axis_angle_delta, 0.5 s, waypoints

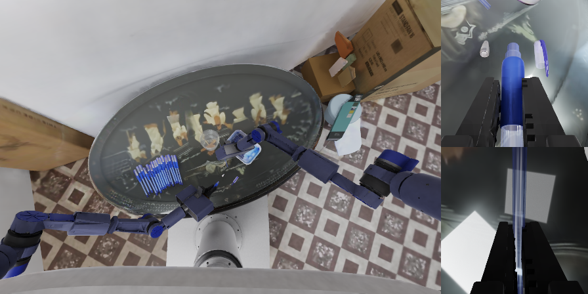R 382 -20 24, -10 39 -91, 32 -86 -40, 3. L 227 31 57, 56 -70 -44, -50 -71 49, 9. Base. Head 0 76. Camera 216 0 932, 22 0 -97, 2 -100 0

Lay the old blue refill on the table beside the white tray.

right position: 0.0 0.0 -0.4; rotation: -0.64 0.77 -0.09 0.2; gripper: 1.6
left position: 0.1 0.0 0.1; rotation: 0.26 0.87 -0.41 0.7; gripper: 0.0
base: 0.0 0.0 0.1
head: 0.0 -0.2
